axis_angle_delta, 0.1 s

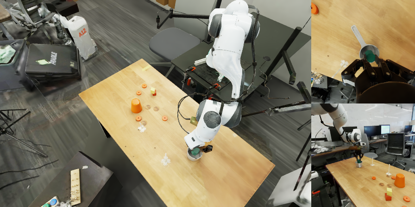R 607 385 86, -2 -2 -100, -52 85 -1, 37. Camera 1015 536 1042, -37 -45 -81, -78 62 0

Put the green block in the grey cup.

position: 0.3 0.3 -1.0; rotation: 0.67 -0.57 0.48 1.1; gripper: 0.0
